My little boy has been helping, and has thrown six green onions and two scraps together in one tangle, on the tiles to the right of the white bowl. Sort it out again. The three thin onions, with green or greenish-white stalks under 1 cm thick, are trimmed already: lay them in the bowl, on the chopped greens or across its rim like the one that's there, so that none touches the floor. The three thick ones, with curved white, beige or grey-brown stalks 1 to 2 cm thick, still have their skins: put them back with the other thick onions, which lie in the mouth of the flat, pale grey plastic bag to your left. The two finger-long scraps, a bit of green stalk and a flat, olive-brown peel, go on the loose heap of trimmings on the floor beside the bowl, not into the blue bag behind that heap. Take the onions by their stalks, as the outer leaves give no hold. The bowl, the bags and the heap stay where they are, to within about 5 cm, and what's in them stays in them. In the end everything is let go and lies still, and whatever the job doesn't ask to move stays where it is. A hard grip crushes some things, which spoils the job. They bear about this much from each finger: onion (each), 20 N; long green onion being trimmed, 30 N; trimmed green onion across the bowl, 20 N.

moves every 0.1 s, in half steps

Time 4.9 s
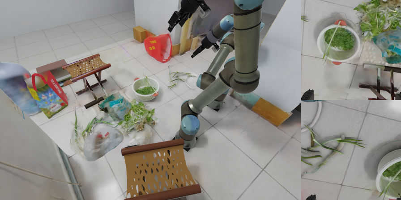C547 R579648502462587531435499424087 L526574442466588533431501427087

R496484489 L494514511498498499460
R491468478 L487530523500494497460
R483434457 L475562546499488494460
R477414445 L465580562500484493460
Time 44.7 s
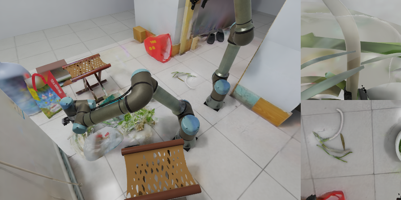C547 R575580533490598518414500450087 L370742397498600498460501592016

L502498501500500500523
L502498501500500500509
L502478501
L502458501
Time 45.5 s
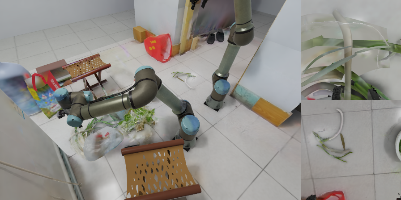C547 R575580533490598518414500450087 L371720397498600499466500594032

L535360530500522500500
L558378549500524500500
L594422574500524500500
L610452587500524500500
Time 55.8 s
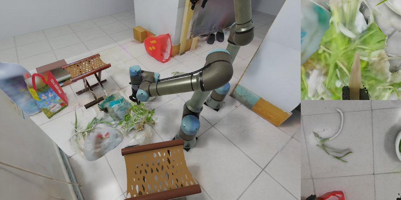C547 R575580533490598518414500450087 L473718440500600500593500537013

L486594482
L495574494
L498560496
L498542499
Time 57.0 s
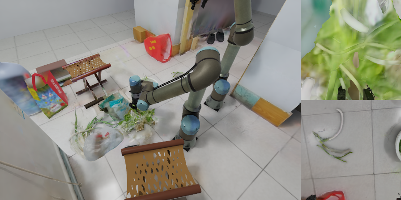C547 R575580533490598518414500450087 L472734439501600500593500537024

L500498500
L499478502
L500458500
L499416502500492503500
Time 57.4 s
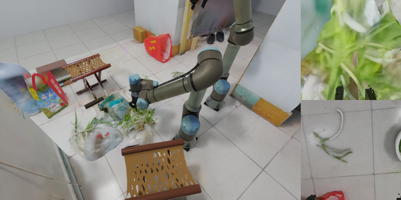C547 R575580533490598518414500450087 L472729439501600500593499538026

L502392504500486500500
L515378527500474500500
L529386547500470500500
L553416586500466503500
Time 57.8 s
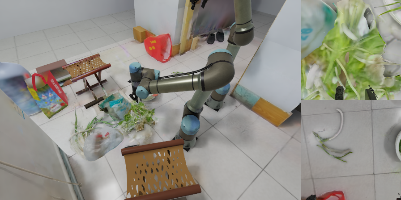C547 R575580533490598518414500450087 L476709445501600499585500552026

L567442607502468501500
L581476625500470500500
L581488628500472500500
L584500630500474500500
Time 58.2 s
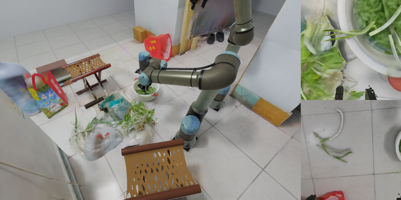C547 R575580533490598518414500450087 L490704467500600500574500568026

L583500629500474500500
L584500630500472500500
L583498632500472500500
L584500630500472500500
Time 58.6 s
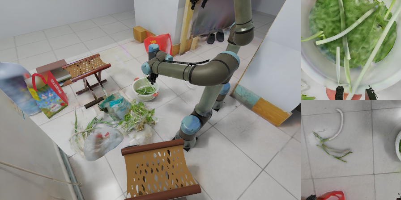C547 R575580533490598518414500450087 L505703491500600500560500580026

L583500629500472500500
L586502628500472500500
L584500630500474500500
L584506630500476500500
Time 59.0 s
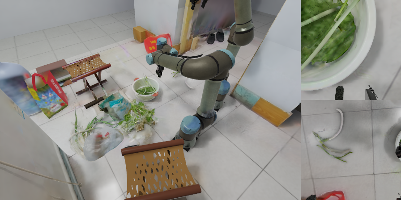C547 R575580533490598518414500450087 L520704514500600500546500589026

L584508630500476500500
L584516627500474500500
L583518629500472500500
L581528628500470500500
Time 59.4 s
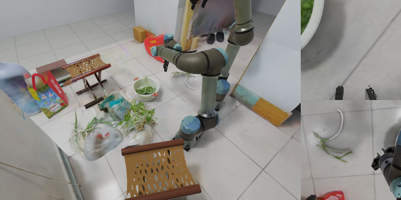C547 R575580533490598518414500450087 L535706538500600500530500596026

L581532628500470500500
L579544624500470500500
L578550625500470500500
L576558621500470500500
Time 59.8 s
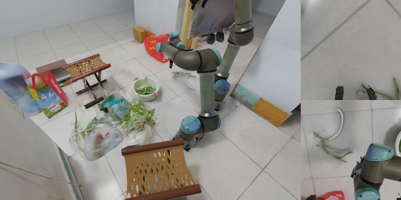C547 R575580533490598518414500450087 L549714561500600500510500599026

L576560621500472500500
L569566603498476499500
L564568591498480499500
L546560555501488498500
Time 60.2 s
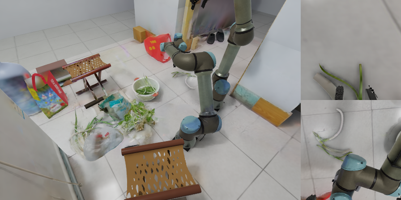C547 R575580533490598518414500450087 L561725580500600499495501600026

L534548534
L517526511
L509514504
hold
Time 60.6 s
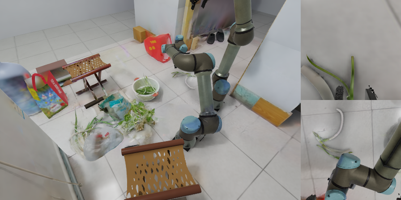C547 R575580533490598518414500450087 L564730583500600500494500600026

hold
L506518499498502499500
L507538500498504499500
L508562499500506500500
L507574498
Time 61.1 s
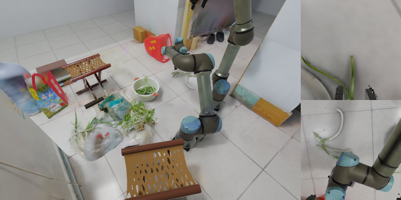C547 R575580533490598518414500450087 L565737583500600500496500600026

L504566498
L503554500
L501536498
L501530498
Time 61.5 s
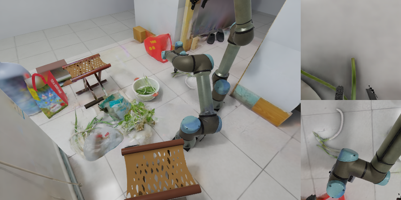C547 R575580533490598518414500450087 L566746583500600501497499600026

L501518498
L501510498
L501504498497502500474
L501502498497502500474
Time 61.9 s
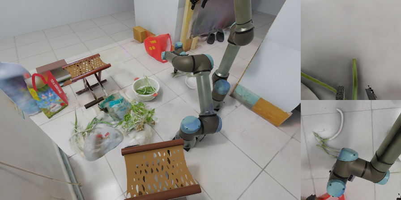C547 R575580533490598518414500450087 L566747582500600500497500600016

L502502501500500500475
L501502498500500500492
L501500498
hold
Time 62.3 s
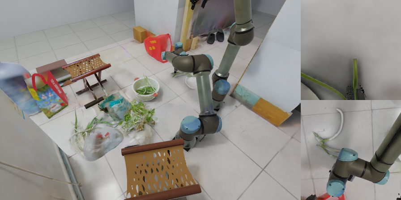C547 R575580533490598518414500450087 L566748582500600499497501600005

L500480503
L499464502
L499430502
L499410502
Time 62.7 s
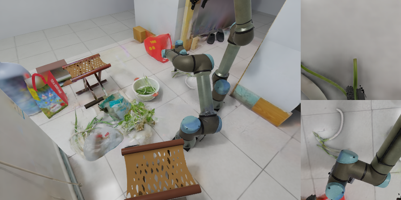C547 R575580533490598518414500450087 L566740582500600499498501600005

L499412502
L500428500
L500460500
L500480500
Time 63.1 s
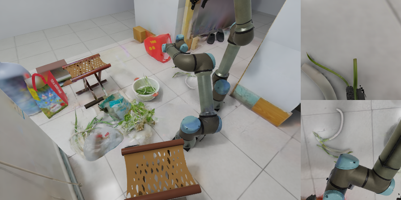C547 R575580533490598518414500450087 L566729582500600499498501600005

L500496500
hold
hold
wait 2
L489490484
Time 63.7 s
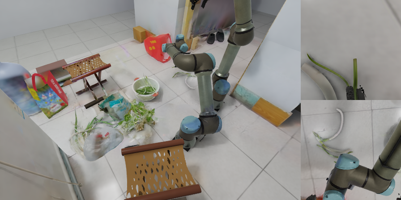C547 R575580533490598518414500450087 L566729582500600499498501600005

L480480470502502501496
L458458440502506504496
L442444421501508506496
L429430398501510506496
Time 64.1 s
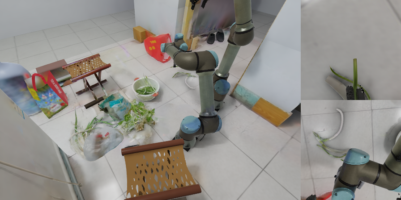C547 R575580533490598518414500450087 L558721571498600500501500600004

L424426392501510506496
L422428385501510506496
L419432382501510506496
L418444380502512504496
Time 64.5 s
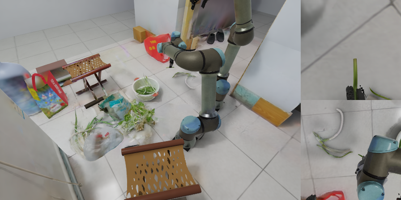C547 R575580533490598518414500450087 L544708549494600501508500600004

L415450377501512506496
L415464374501512506496
L414470372502510507496
L413484370502510507496
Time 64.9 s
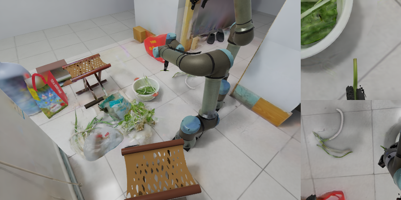C547 R575580533490598518414500450087 L529701526491600502516499599004

L413490370501510506496
L411498369501512506496
L411498369501512506496
L412500368501510506496
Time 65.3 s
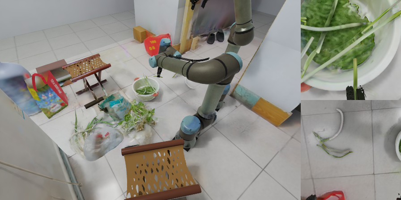C547 R575580533490598518414500450087 L513700502487599504523499597004

L413502370501510506496
L414502369501510506496
L413502370501512506496
L414500369502510504496
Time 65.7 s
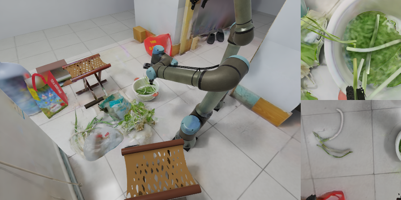C547 R575580533490598518414500450087 L497700478484599505530500595004

L413502370502510504496
L414506369501510506496
L413512370501510506496
L418534374502508504496
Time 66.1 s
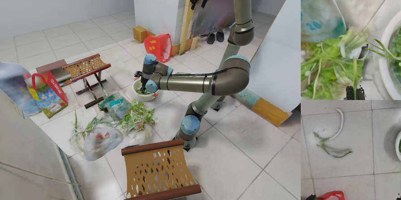C547 R575580533490598518414500450087 L481701454481598507536500593004

L420554381502508504496
L435586400
L446602416
L467606447
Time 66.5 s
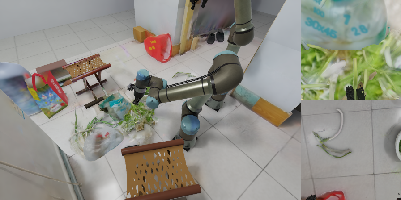C547 R575580533490598518414500450087 L469716436479597508539500592004

L479596469
L493576490
L498562496
L501542498
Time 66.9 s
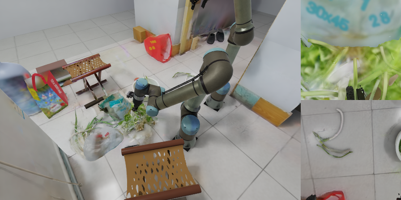C547 R575580533490598518414500450087 L467729434479597508539500592004

L500534500
L500520500
L500512500
L503504500
